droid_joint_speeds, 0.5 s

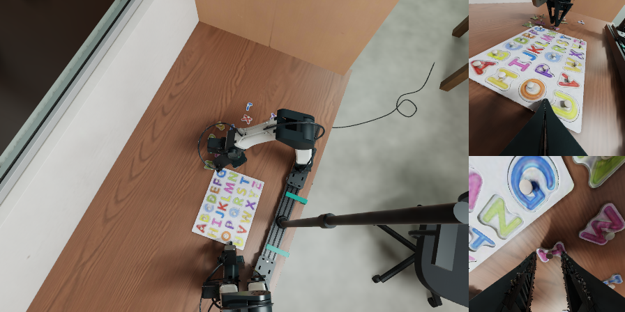R joints 17 104 57 -43 0 -40, 281 -170 26, 1 0 -100, 84 -54 1, 36. L joints 26 94 9 -12 62 89, 155 165 19, 34 -81 -47, -89 -44 13, 0. Camera 166 119 1115, 11 -27 -96, -92 -39 0

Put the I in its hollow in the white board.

[-0.01, 0.01, 0.01, -0.01, -0.01, -0.02, 0.60, 0.01, 0.01, 0.00, -0.01, 0.00, 0.02, 1.00]
